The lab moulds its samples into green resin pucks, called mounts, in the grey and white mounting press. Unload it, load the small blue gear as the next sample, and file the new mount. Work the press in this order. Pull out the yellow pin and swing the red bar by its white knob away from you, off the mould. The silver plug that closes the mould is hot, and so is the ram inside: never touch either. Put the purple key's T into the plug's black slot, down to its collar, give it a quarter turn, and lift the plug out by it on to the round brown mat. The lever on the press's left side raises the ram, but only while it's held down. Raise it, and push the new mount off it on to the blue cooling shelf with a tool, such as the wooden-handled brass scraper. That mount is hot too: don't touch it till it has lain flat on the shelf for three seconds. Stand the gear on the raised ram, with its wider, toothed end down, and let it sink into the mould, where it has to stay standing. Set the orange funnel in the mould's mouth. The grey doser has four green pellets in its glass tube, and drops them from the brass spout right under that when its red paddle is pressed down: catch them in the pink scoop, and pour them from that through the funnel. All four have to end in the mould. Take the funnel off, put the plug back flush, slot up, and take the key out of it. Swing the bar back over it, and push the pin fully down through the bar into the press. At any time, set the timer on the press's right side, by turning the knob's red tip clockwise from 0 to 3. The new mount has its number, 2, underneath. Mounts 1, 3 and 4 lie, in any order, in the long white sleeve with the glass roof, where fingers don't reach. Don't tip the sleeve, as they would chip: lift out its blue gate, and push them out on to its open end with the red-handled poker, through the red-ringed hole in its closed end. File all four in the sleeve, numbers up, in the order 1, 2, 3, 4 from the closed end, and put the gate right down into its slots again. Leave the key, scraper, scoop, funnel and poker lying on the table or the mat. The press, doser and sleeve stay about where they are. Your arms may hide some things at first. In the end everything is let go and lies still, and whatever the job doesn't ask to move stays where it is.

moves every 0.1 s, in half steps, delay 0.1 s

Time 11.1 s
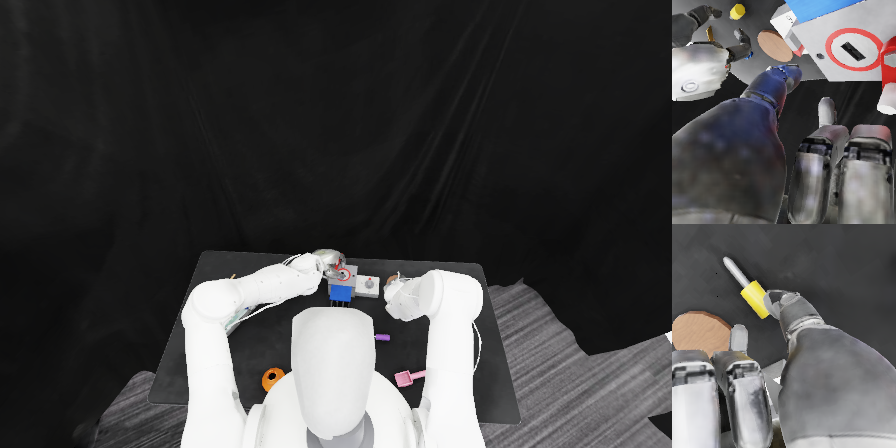C551 R561792397532595500499500400030e565673340 L511767413547588502496500600030e426692343

L559530400501526504500
L559538400501526504500
L557548404501524504500
L557554406501524504500
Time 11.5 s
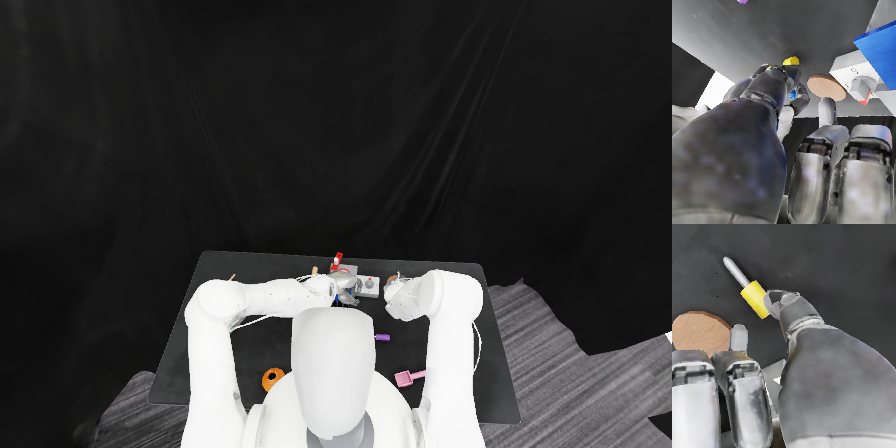C551 R561792397532595500499500400030e565673340 L525776389543590493518500598030e430693344

L554562409499524506500
L552568413499522506500
L542564430501516504500
L533558445501514502500
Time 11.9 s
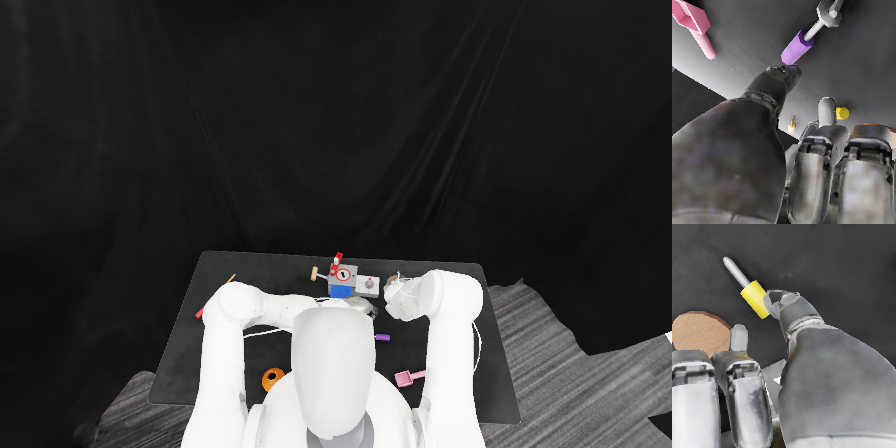C551 R561792397532595500499500400030e565673340 L534788373538592487531501595030e438698345

L518532471500508500500
L507508492
hold
hold
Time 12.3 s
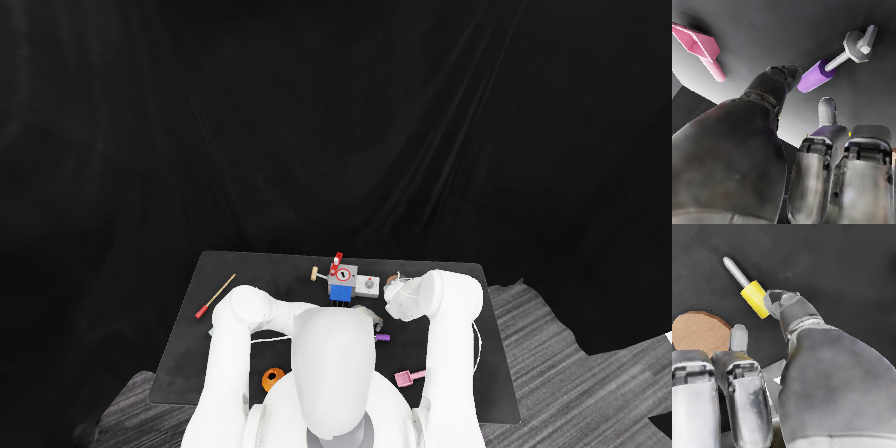C551 R561792397532595500499500400030e565673340 L538793367537592485536501593030e442702345

hold
L514516505
L529530508502500499500
L524532502
L512528499
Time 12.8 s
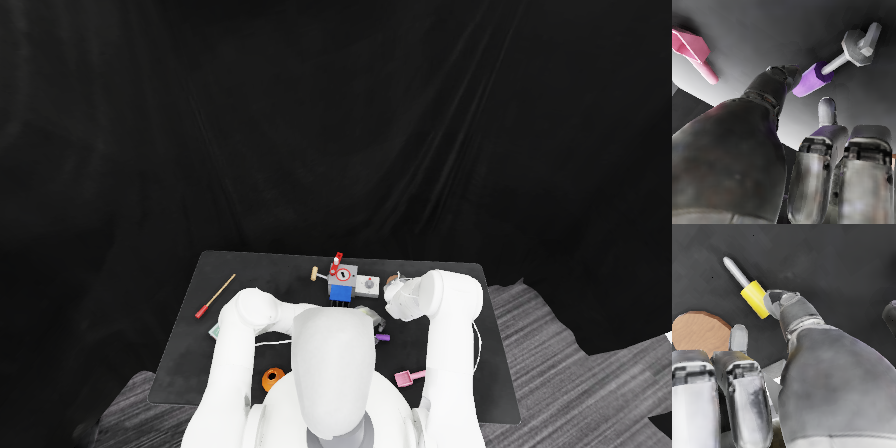C551 R561792397532595500499500400030e565673340 L541797369537592485536501593030e445706345

L504520499
L503512500e494522495
L501504502502500499493e489520496
L498504501500500500493
